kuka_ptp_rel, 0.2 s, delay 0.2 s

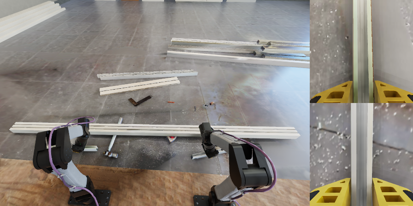R joints 5 91 46 -40 22 80, 262 -346 16, 10 -36 -93, -97 -25 -1, 18. L joints 17 98 48 -31 -32 -72, 254 483 13, -3 55 -84, 100 4 -1, 18. Camera -123 -26 845, 69 4 -73, 5 -100 0

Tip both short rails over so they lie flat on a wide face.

R: PTP_REL {A1 -0.90, A2 -7.17, A3 -7.15, A4 8.37, A5 -2.02, A6 -1.22}
R: GRIP(0.0)
L: PTP_REL {A1 1.26, A2 -6.11, A3 -7.48, A4 9.73, A5 2.69, A6 0.99}
L: GRIP(0.0)
